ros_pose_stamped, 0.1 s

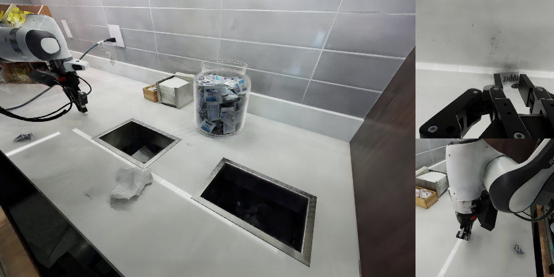R 485 288 27, 0 -1 -100, -10 100 -1, 27. Camera 231 -575 399, 67 44 -60, 57 -82 3
pose: {position: {x: 0.4847, y: 0.2880, z: 0.0270}, orientation: {x: 0.048, y: -0.999, z: 0.004, w: 0.000}}
gripper: {position: 0.0270}

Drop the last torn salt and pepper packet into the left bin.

pose: {position: {x: 0.4825, y: 0.2805, z: 0.0586}, orientation: {x: 0.047, y: -0.999, z: 0.001, w: 0.001}}
gripper: {position: 0.0000}
